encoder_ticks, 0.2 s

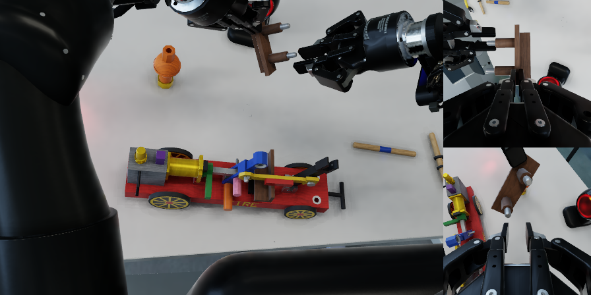R joints 103 -37 -25 86 95 -19 -23, 433 -74 256, 28 59 -75, 90 -43 1, 26. L joints -115 13 52 -63 3 -41 -19, 469 11 290, 20 -67 -71, 23 74 -63, 7. Camera 3 197 883, 41 -18 -89, -9 -98 16
3215,1628,1763,3031,3126,1833,1790,26,739,2197,2642,1331,2082,1587,1833,7

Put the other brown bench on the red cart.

3228,1521,1725,3148,3049,1873,1918,27,676,2246,2644,1276,1913,1564,1916,0
